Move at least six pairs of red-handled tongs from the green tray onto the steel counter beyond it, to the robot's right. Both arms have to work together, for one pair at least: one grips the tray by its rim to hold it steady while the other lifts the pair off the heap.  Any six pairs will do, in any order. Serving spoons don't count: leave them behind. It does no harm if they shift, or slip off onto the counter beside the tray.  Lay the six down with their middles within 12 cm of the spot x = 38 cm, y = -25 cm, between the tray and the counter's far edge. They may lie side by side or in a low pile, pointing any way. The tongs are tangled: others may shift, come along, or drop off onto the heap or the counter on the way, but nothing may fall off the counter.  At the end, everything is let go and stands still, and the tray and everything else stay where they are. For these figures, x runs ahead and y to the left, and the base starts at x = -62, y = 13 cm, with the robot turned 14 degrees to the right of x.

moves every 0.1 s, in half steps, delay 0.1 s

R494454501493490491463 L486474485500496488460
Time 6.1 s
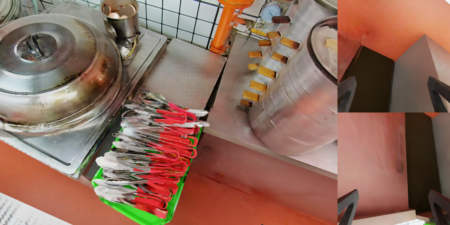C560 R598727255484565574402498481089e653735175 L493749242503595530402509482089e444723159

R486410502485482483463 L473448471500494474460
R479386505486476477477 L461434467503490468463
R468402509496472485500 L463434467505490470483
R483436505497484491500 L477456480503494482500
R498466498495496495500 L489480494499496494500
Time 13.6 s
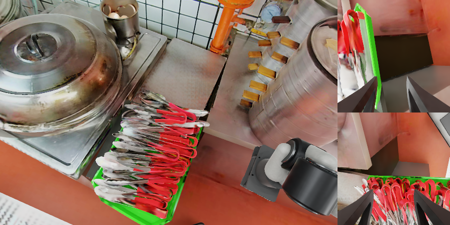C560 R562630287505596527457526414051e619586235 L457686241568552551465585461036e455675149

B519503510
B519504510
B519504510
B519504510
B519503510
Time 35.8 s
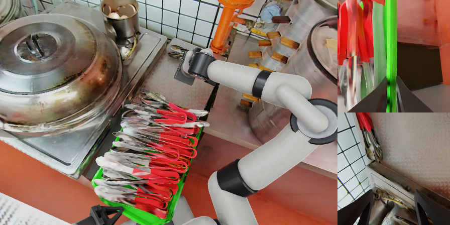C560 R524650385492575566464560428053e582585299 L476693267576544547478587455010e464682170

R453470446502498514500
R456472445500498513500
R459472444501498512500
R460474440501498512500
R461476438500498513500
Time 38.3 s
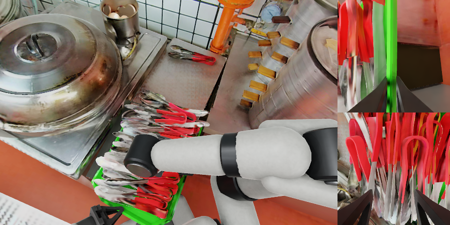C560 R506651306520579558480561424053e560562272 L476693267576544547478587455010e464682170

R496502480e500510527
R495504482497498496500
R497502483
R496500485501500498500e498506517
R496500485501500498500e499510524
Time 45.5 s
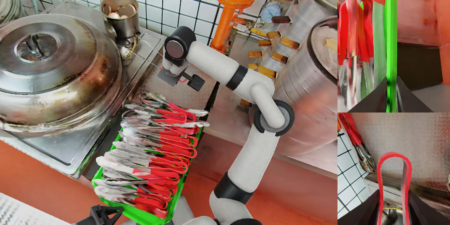C560 R520649385515582555451555432035e570605313 L476693267576544547478587455010e464682170

R521528530495496491490
R517520529499494493490e496460494
R528516543501492489490e491444491
R542506554502492487490
R518496536503492495490
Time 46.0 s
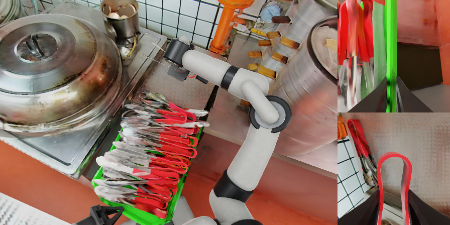C560 R530656395521582554460557429035e568602314 L476693267576544547478587455010e464682170

R517504533504494493490
R532518543501494489490e479482501
R547524550500494487490e474484503
R525508530500494491490
R517502533502492492490
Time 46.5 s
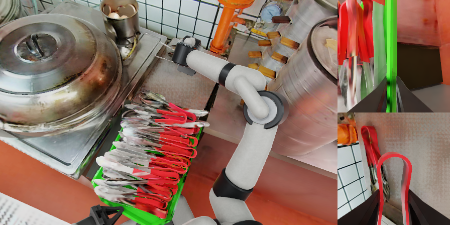C560 R538661403526580554467560427034e564600314 L476693267576544547478587455010e464682170

R531512546503492490490
R550524552502494487490
R532526529497496492490
R515528523496496494490e453496506
R508524538503492495490
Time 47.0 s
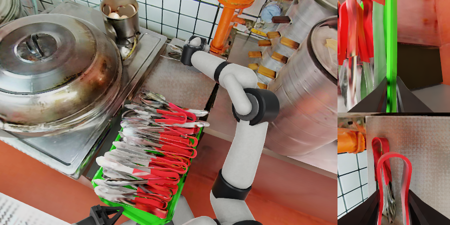C560 R546667414529576558477564427034e558603317 L476693267576544547478587455010e464681170

R523530536502496492490
R521560521
R512578512494500499490
R505556509
R504538506
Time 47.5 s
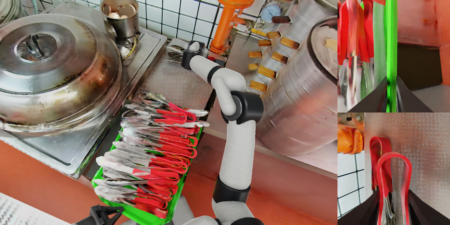C560 R550679419532575558480565427034e555610320 L476693267577544547478587455010e464680170

R499526506
R496510507499498502521
R497504501497498501521
R496500500497498501519
hold
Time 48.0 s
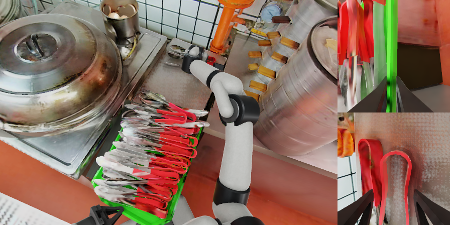C560 R550682420531575558480565427054e555615320 L476693267577544547478587455010e465680170

hold
hold
hold
R490472484
R482446469
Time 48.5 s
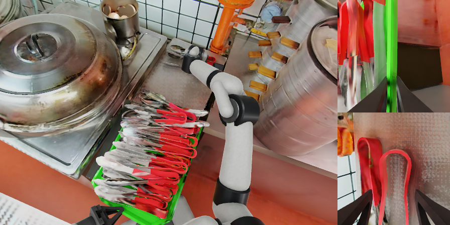C560 R549682418530577557480563425054e556612320 L476693267576544547478587455010e465680170

R482410473
R487390482506502501500
R495430491
R499476497
R504508496
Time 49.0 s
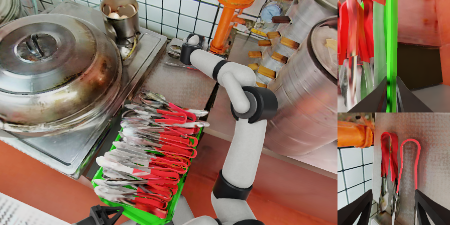C560 R546664415530575559480566427054e558600316 L476693267576544547478587455010e465680170

R503512495
R504508496
R504506496
R504506497
R504504497
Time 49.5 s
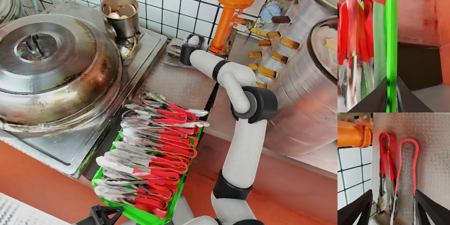C560 R546665414530575559480565427054e558600316 L476693267576544547478587455010e465680170

R505504498
R505504498
R505504498
R505504498
R505504498
R505504498
R505504498
R505502498
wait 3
R482490478497500505488
R467480455496502509488
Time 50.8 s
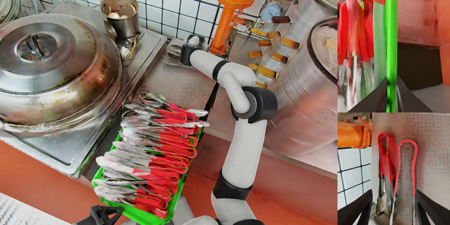C560 R546667412530577556479563425048e559599316 L476693267576544547478587455010e465680170

R454464448496502512494
R467460472502500510500
R470466470502500510500
R467474455497502510500
R453470446495500511500
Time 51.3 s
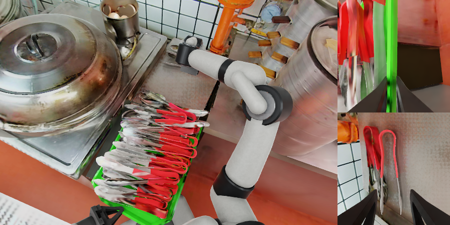C560 R536661398523583551471556422042e564593312 L476693267576544547478587455010e465680170

R468466471501500507500e518490491
R470468470500500509500e522494491
R468474457497502510500
R460474445496502512500
R469470467500500509500
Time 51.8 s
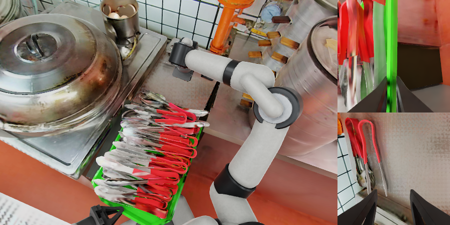C560 R527656387516586549466551421042e568590309 L476693267576544547478587455010e465680170

R474472467500502509500
R468474451497502510500
R461474438496500512500
R477474464500500509500
R483478463500500509500
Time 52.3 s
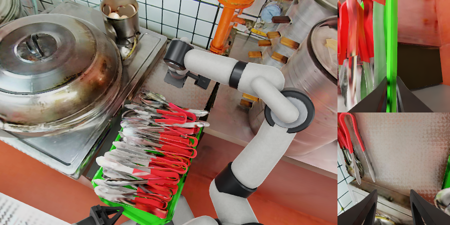C560 R520651376509589546460545420042e572587306 L476693267576544547478587455010e465680170

R480482446496502512500
R474480431496502513500e519466471
R482476460500500509500e509464473
R486478462502496501500
R489488445500494496500
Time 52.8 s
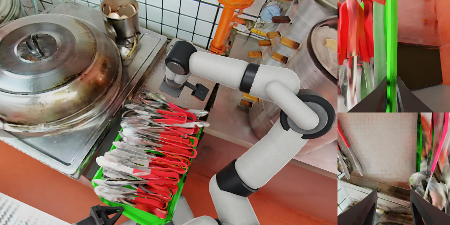C560 R516649363504591542457540419042e575583302 L476693267576544547478587455010e465680170

R488494429497492492500
R491486460502494496500
R496488458503494495500e494466472
R499496439500494491500e494462466
R499496430500492491500
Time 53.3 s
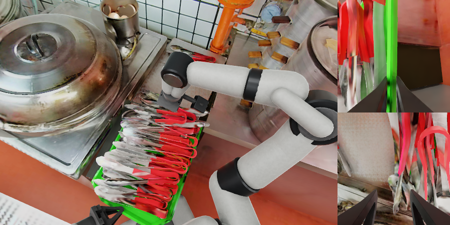C560 R515650347508592539464539415042e575577296 L476693267576544547478587455010e465680170

R497494461503494495500
R501496458500494496500
R502500445501492494500
R505504431499490493500
R502498459502494496500
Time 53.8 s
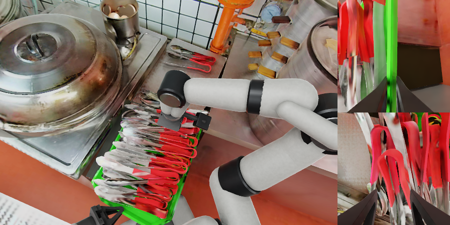C560 R517652331513593536472538412042e575571289 L476693267576544547478587455010e465680170

R502498461502494496500
R502502445503492495500
R508506435501490494500e508490479
R504500460502494496500e510500494
R504500469500496496500
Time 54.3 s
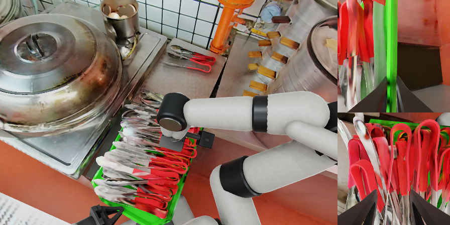C560 R518654318514593535477537410042e575568284 L476693267576544547478587455010e465680170

R506502465501494494500
R507502468501494494500
R503498477e512510508
R502500483503496499500e514518516
R502502483
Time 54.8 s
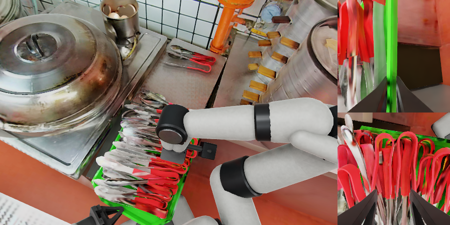C560 R519655311516592535481537409042e577569284 L476693267576544547478587455010e465680170

R502500487501498498500
R504500488
R504500488502496496500
R504500488
R502500492
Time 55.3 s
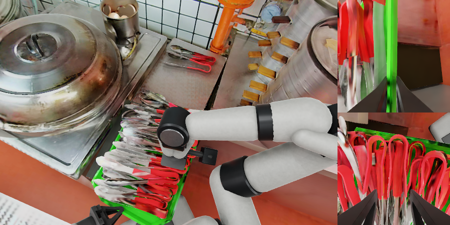C560 R520655308517592535482538409042e578571286 L476693267576544547478587455010e465680170

R501498498
hold
hold
hold
hold
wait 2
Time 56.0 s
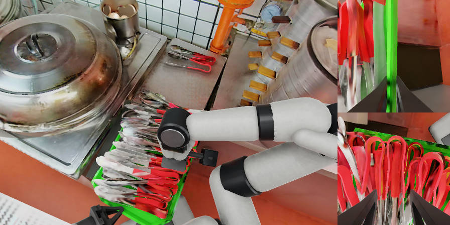C560 R520655307517592535483538409042e579574289 L476693267576544547478587455010e465680170

R504528506496504498500
R507556512495506497500
R506558510495508497500
R506550510496506500500
R506544514
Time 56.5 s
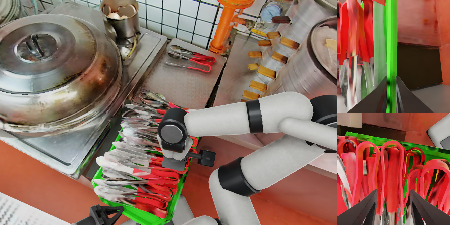C560 R522665310520592533481537409042e579579295 L476693267576544547478587455010e465680170

R504536511
R500522509
R499508506502500501460e507520512
R498504504502500501460e506516510
R497502496499502502470
